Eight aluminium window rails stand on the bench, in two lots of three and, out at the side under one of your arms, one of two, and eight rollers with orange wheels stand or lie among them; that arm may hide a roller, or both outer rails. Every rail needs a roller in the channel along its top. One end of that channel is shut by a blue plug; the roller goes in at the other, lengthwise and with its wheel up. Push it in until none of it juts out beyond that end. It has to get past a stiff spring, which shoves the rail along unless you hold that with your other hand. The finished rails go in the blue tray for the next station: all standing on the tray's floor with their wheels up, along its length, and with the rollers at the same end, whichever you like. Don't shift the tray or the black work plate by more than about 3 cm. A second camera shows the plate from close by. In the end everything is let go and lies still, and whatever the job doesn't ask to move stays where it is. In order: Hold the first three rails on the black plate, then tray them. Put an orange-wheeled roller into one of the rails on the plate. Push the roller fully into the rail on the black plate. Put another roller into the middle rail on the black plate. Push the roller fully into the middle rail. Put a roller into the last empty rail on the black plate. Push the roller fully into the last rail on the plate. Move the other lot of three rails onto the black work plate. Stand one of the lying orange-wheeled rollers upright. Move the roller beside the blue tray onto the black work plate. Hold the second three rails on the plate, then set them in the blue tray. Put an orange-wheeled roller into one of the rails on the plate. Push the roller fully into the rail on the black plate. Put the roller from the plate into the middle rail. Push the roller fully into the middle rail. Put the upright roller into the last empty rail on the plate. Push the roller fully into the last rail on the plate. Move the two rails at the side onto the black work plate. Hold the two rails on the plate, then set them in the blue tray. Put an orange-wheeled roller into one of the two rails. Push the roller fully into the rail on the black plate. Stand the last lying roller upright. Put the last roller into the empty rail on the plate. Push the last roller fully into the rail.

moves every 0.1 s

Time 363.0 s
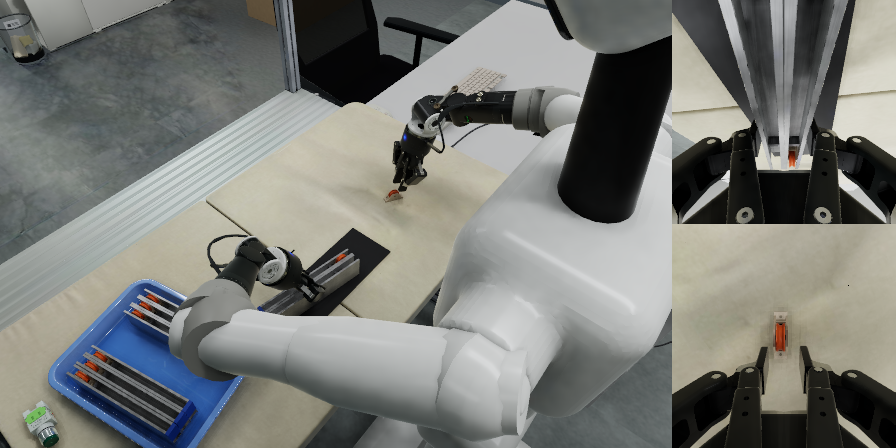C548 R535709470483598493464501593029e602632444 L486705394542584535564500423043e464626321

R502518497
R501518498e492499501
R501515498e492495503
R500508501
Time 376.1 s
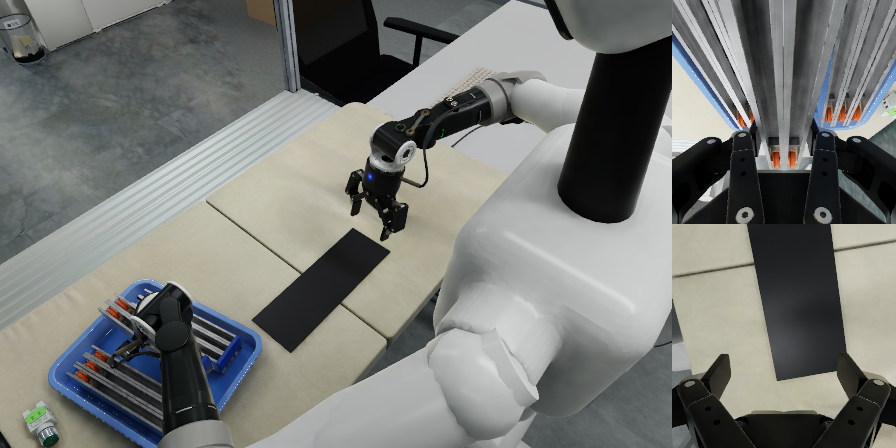C548 R512687413488598488434501575089e583625446 L411688353456585529554499584043e466640281

L493502498500495501490
L492499499501495501490
L491500499501495501490
L492499499501496501490
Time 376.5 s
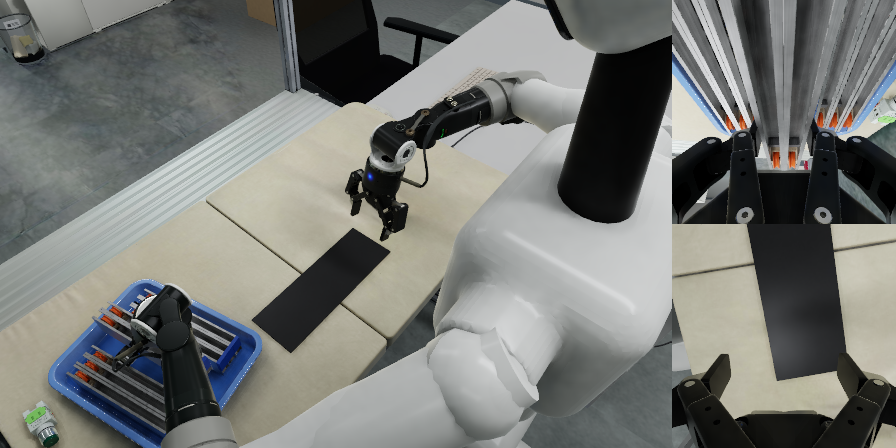C548 R512687413488599488434501575089e583625446 L410690352454585526548500588043e467641282

L494497500
L495495501e502503502
L496495501e502503502
L498497501
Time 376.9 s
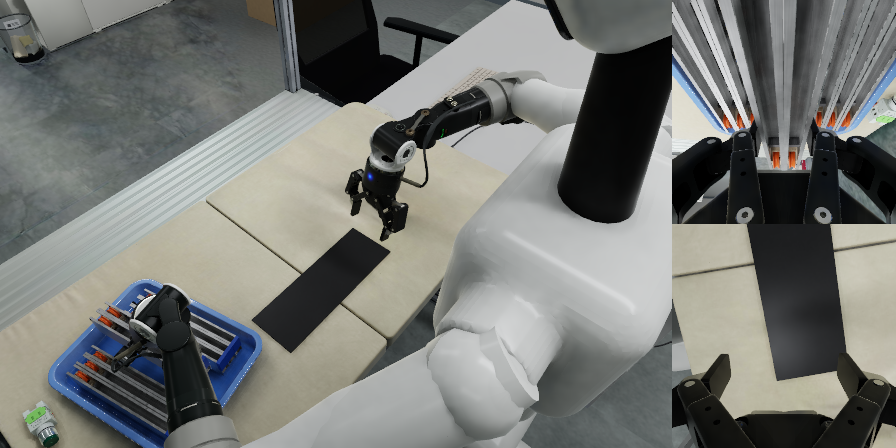C548 R512687413488599488434501575089e583625446 L409690352454585526547499588043e467642283

L498497501
L497496501
L497496501
L497496501
L497496501
L497496500
L497496500
L498497500
L498497500
L498506500
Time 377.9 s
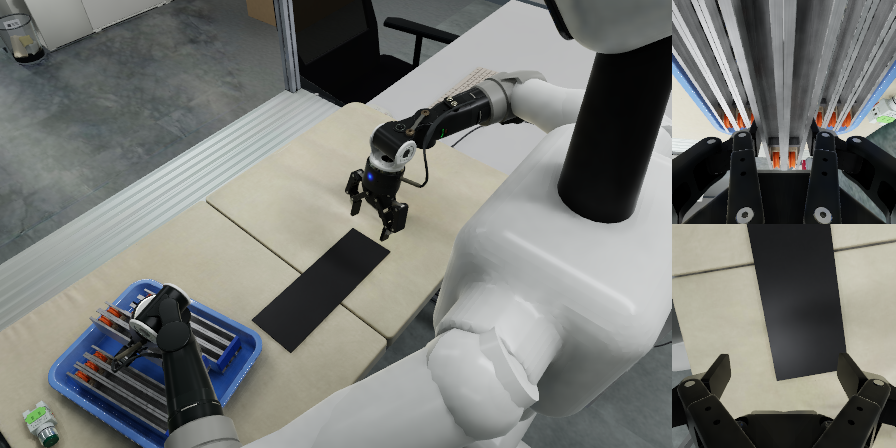C548 R512687413488599488434501575089e583625446 L409690352453584526547499588043e468643283

L499515499
L501523499
L501522500
L501515500
